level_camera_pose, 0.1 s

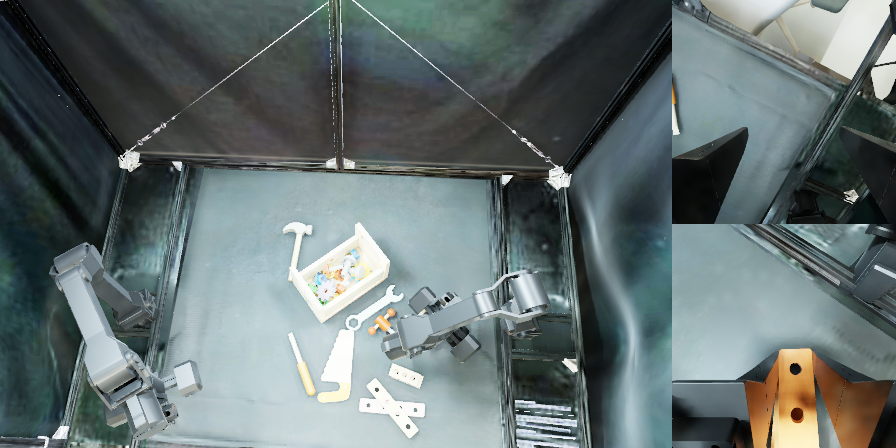R 246 1339 301, 48 78 39, 64 0 -77, 27. L -383 1181 98, 7 99 -13, -92 2 -38, 84. Camera 1373, -3 92 38, 100 3 0
R562835325548578539564500423027 L404795275507599487408502462084

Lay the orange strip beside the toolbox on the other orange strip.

R562837325548578540564500423020 L404795275507599487408502462086
